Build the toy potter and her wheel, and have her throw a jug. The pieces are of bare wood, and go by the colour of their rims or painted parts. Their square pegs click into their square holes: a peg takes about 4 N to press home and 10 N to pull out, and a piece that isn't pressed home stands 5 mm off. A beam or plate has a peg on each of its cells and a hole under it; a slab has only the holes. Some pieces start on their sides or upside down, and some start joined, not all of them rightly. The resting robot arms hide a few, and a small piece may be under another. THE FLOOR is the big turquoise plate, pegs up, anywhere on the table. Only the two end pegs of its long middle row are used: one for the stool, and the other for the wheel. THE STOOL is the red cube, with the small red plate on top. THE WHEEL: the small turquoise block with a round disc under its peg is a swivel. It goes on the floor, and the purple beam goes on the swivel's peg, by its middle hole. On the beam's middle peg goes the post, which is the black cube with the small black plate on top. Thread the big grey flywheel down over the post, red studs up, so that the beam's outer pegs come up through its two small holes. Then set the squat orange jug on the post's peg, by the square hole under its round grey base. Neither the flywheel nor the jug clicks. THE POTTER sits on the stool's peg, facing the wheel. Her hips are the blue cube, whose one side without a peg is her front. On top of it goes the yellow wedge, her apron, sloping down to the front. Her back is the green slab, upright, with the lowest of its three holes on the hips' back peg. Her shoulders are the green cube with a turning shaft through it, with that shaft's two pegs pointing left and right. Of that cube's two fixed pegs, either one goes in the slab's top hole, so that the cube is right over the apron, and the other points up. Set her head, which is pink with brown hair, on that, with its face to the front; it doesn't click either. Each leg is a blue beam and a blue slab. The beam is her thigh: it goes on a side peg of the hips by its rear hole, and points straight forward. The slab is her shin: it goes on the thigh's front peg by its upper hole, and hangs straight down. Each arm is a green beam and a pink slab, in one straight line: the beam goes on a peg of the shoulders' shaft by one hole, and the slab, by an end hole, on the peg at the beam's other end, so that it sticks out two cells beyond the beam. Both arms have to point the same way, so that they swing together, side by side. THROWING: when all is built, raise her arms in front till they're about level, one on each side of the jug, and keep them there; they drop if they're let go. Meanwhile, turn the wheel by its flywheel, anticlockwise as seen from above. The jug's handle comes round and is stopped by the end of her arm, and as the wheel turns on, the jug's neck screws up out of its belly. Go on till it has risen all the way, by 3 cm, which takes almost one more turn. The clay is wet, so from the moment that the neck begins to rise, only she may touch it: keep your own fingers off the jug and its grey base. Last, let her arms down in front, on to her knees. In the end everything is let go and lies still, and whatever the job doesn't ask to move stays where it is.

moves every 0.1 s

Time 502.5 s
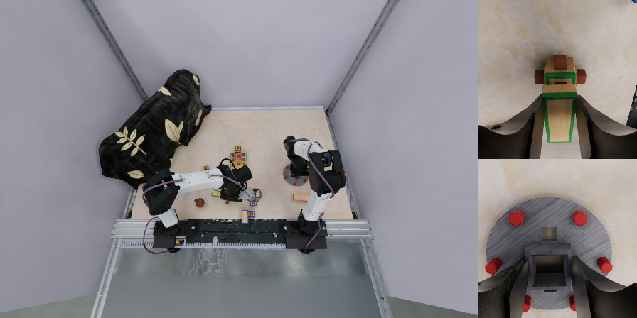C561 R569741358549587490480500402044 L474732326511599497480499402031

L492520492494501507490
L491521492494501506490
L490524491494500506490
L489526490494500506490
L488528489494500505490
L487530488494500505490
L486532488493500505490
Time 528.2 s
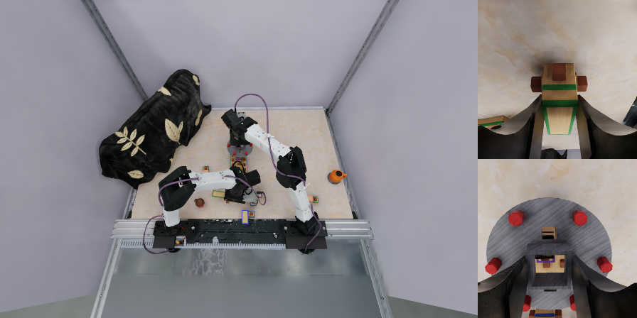C561 R491711391498586551600501502044 L474736327492600500482499402031

R488501505503497502490 L499497498
R488499505503497503490 L499497498
R488499505503497503490 L499498498
R488500505503497503490 L499497498
R488500505503497503490 L499498498
R488500504503497503490 L499498498
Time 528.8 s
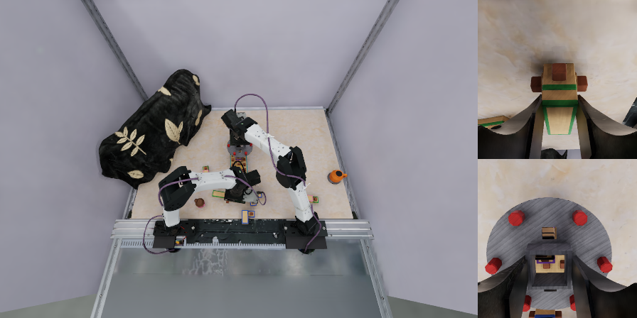C561 R491711391498586551600501503044 L475736327492600500482499402031

R489500504503498503490 L499498498
R489500504502498502490 L499498498
R489499504502498503490 L499498498
R489498504503498503490 L499498498
R489498504503498503490 L498498498
R489498504503498503490 L498498498
R489498504503498503490 L498498498
R489498504503498503490 L498498498
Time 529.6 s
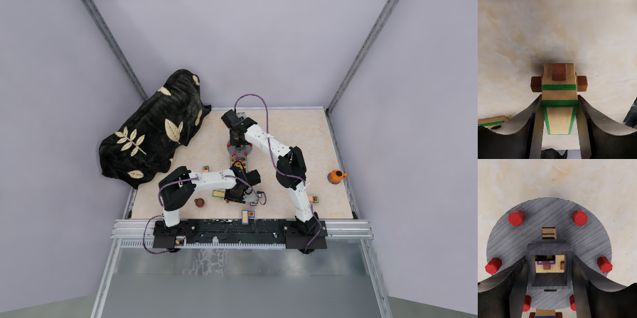C561 R490712392498586551600501503044 L475736327492600500482499402031

R489499503502498502490 L498498498
R492499502 L498498498
R495500501 L498498498
R497501502 L498498498
R497501502 L498498498
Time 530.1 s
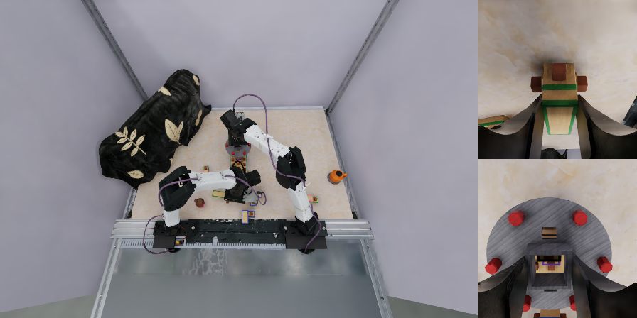C561 R488711392496585552600502504044 L474736327492600500482499402031

R497500502 L499499498
R497500502
R497501502
R497500502
R497500502
R497502503
R497504503
R497506503499500500490
R498509503
R498509502
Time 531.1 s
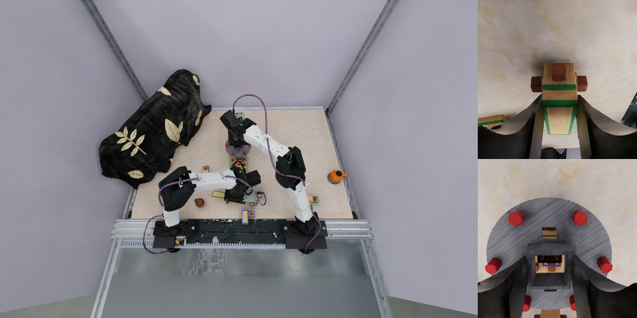C561 R488712392496585552600502504044 L474736326492600500482498402031

R498507502
R499505502
R499505502
R499505501
R500505501
R500505501
R500505501
R500505501
R500505501
R500505501
R500505501
R500504501
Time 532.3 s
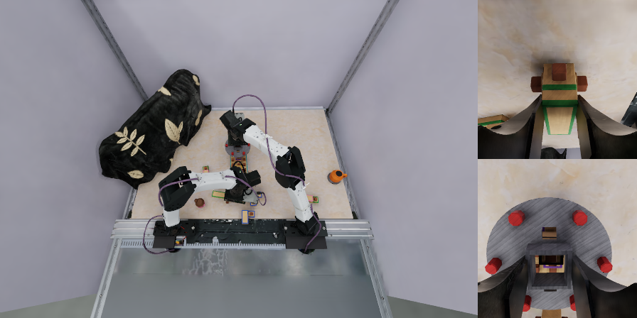C561 R488713392496585552600503504044 L474736326492600500482498402031

R500504501
R500502501
hold
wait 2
R501499501500500499490
hold
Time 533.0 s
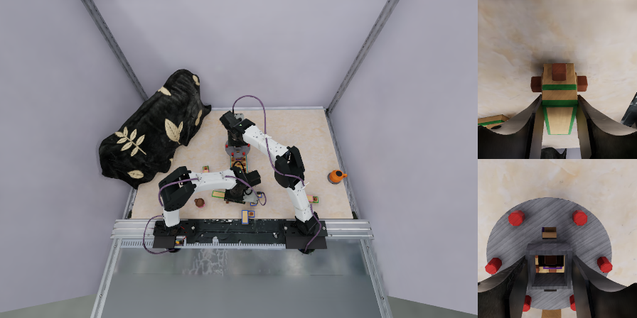C561 R488714392496586551600502504044 L474736326492600500482498402031

R502501500499500499490
R502501500499500498490
R502504500
R502507499498500497490
R502510499498500497490
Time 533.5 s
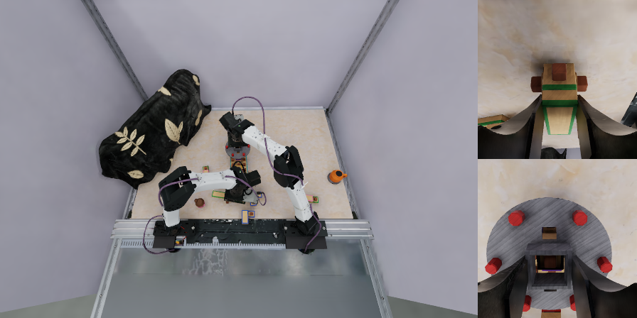C561 R488716392497586550600501504044 L474736326492600500482498402031

R502512499497500497490
R502509499498500497490
R502507499498500497490
R502504499
R502502499
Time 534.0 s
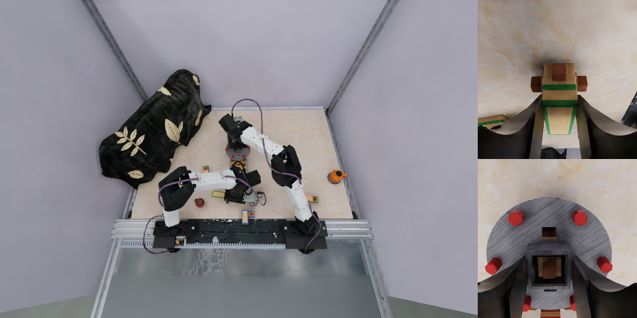C561 R488721392499588548600499504044 L474736326492600500482498402031

R500503501501500500490
R498505504502500501490
R498510504
R498512504503500502490
R499513502
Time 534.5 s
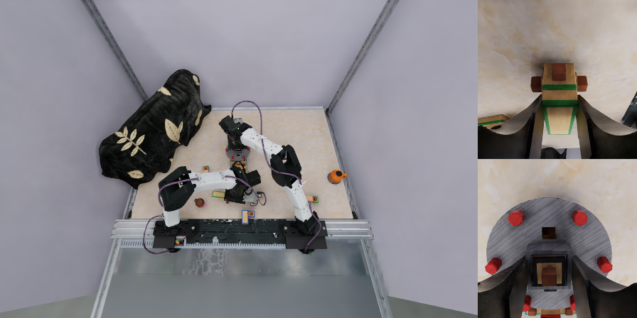C561 R488725392499587548600499504044 L474736326492600500482498402031

R501512501502500501490
R501505501
R501501501
R501501500501500501490
R502503500
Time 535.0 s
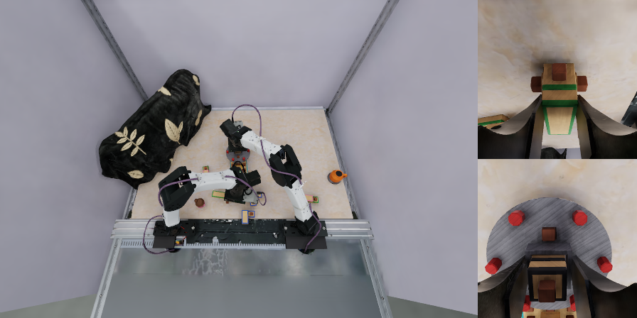C561 R488729392498587549600499504044 L474736326492600500482499402031

R502504499
R502506498500500500490
R502506499
R502506499
R502506499
R502505499
R502506499
R502506499
R502506499
R502505499
R502504499 L501498504506498498490
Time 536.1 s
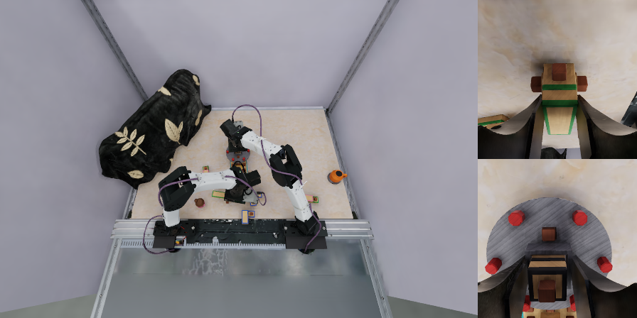C561 R488729392498587549600500505044 L474735327492600500482499402031

R502503499 L503496508511495497490
R501502500500500500517 L506490513519491494490
R501500500500500500517 L509486516525488491490
R500500500500500500516 L511482519531484487490
L513477521535481483490
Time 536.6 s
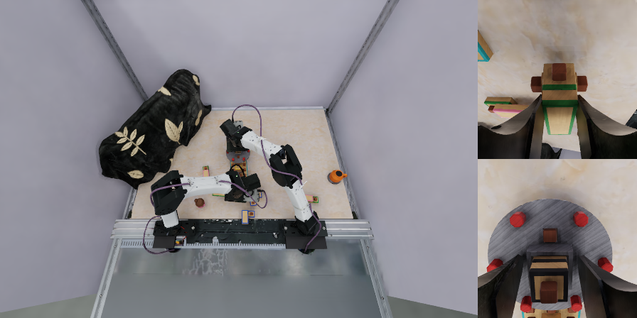C561 R487728392498587550600500505060 L476730329498597522491522403031

R504497496498500498500 L515474522538477478490
R506494494497500497500 L516471523540474474490
R507483493496500497500 L517469523540472470490
R508472492496500497500 L517467523539471467490
R504462494497499499500 L517466524538470463490
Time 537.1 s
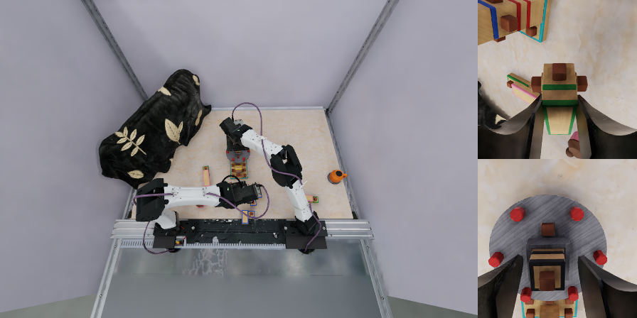C561 R488724392498587549600499505060 L479720332513578561525557422031

R502459494497498499500 L517464523537470460490
R499461491495491503500 L516463523535470456490
R496464489494484506500 L515461521534470454490
R499477482490471510500 L514460521532469451490
R502479478489460515500 L513459519531469449490
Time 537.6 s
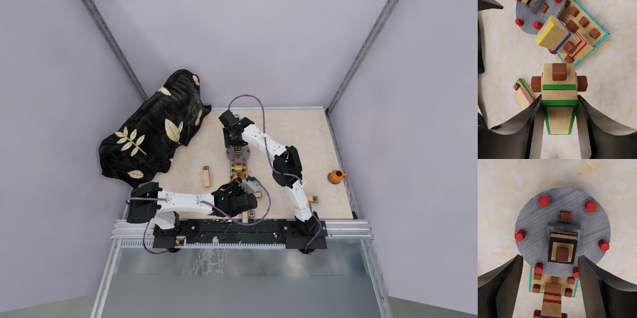C561 R484716389485590541598507521060 L484710337518544588570557457031

R507475477493453521500 L512460518529470447490
R508470477497449526500 L510461516527470446490
R505468478504448530460 L509463515524472447490
R500467478510447534460 L510466513521474449490
R500471477516448536460 L508481513517480459490
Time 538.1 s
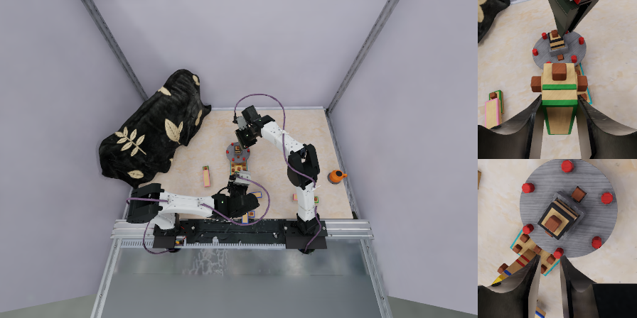C561 R493713383447583517571532563019 L488697341507512599599513492031

R500472476520450539484 L507496512512485469490
R501470478525453542489 L502512512508490483490
R502467480530457544500 L499519514504493492490
R503469482534461545500 L496520512502495498490
R504471484537465545500 L493519511501495502490
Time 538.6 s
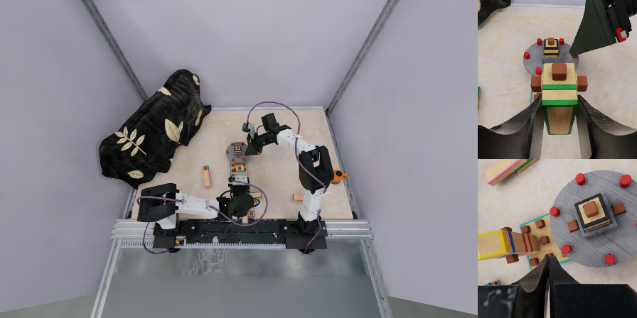C561 R497713376414552499519534592002 L490700344501505600600496500031

R503484485538470543500 L494514508501496503490
R504496486538474541500 L496512505501497502490
R502506486533480535500 L496510505500497502490
R499510489528484530500 L496509505500497502490
R489509492518489521500 L496509505500497502490
